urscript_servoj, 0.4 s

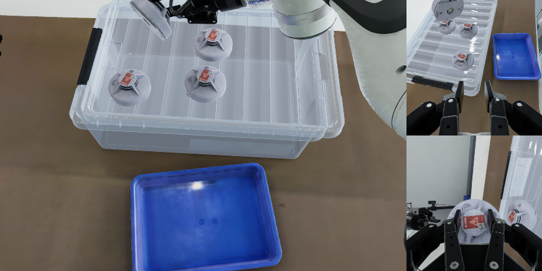R joints 47 20 -20 -86 81 123 -11, 587 138 389, 4 93 -36, 9 -36 -93, 45. L joints -20 -34 32 -123 -32 97 92, 423 397 433, 21 -72 -66, -97 -22 -7, 32. Camera 1 13 910, 50 4 -87, 7 -100 -1
servoj([0.8248, 0.3424, -0.3509, -1.5059, 1.4138, 2.1516, -0.1957]) # right
rq_move(125) # right
servoj([-0.3552, -0.5996, 0.5501, -2.1405, -0.5661, 1.6911, 1.6133]) # left
rq_move(161) # left

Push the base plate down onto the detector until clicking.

servoj([0.8755, 0.5230, -0.3766, -1.2712, 1.1910, 2.2828, -0.3353]) # right
rq_move(240) # right
servoj([-0.3531, -0.6051, 0.5493, -2.1495, -0.5680, 1.6964, 1.6112]) # left
rq_move(162) # left
